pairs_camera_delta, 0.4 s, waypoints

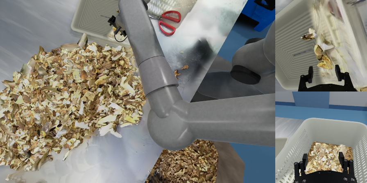R 217 -657 513, -92 -23 30, 26 -96 7, 71. L -88 -272 756, -27 -18 95, 74 60 32, 52. Camera 768, 1 -8 -100

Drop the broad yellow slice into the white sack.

L: position x=+12 y=+16 z=-54 rotation rx=+0.1 ry=-0.2 rz=+0.0 grip=+1
